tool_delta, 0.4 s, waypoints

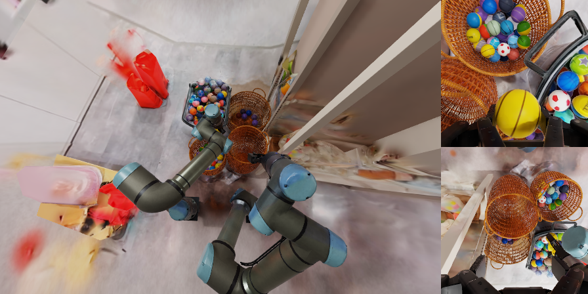R 175 636 181, 0 88 48, -100 -1 3, 88. L -19 995 470, 10 98 15, -59 -6 80, 57. Camera 1553, -1 95 32, 100 1 0

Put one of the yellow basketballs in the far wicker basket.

L362542563501500498460
